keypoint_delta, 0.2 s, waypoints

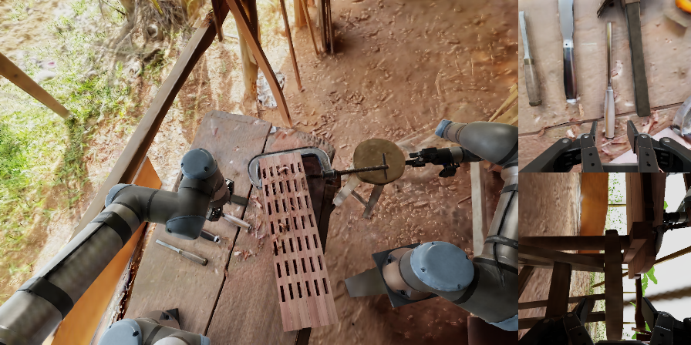R 589 1146 595, -100 4 -4, -4 -100 -1, 72. L -178 829 278, 0 100 0, 45 1 89, 43. Camera 958, -7 90 44, 100 8 0

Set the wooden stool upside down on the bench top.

R450503500499494498500503497 L500500500502500504498500496
